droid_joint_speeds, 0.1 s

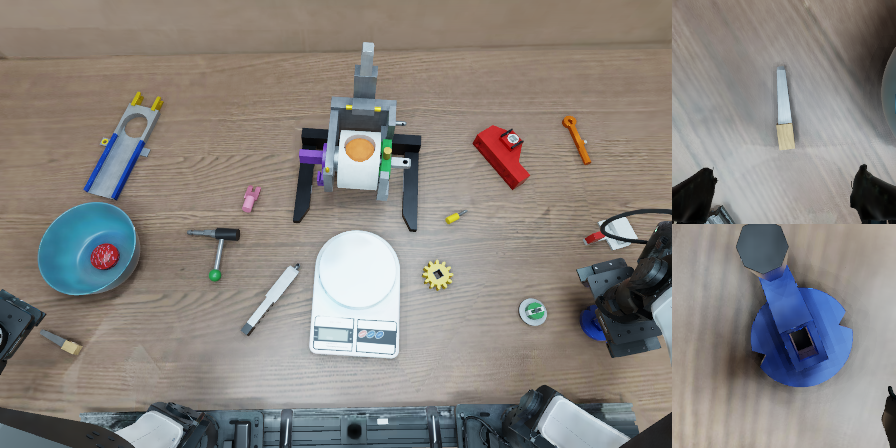R joints -34 77 39 -44 9 44, 171 -405 66, 5 -21 -98, -98 -17 -1, 90. L joints 60 82 59 -52 0 0, 146 505 133, 13 22 -97, 87 -50 0, 63. Camera 65 26 792, 35 0 -94, -3 -100 -1

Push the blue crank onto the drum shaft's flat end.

[0.03, 0.01, 0.00, 0.00, 0.04, 0.02, 0.01, 0.00, 0.00, 0.00, 0.00, 0.00, 0.00, 0.30]
